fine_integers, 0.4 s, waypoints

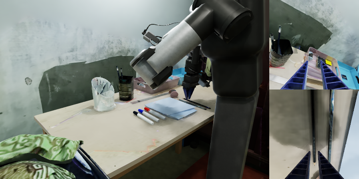R 221 -180 17, 0 0 -100, 31 95 0, 18. L 416 -42 273, 88 -35 -32, -13 -82 56, 30. Camera -187 873 435, 58 -75 -32, -80 -60 -1
22082,-18004,1672,-4846,-31000,-15,1839,41614,-4202,27255,21582,2698,13653,2971

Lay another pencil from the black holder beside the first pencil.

22071,-17896,10740,-4851,-30995,-1,1982,41618,-4215,27264,21584,2695,13654,3006
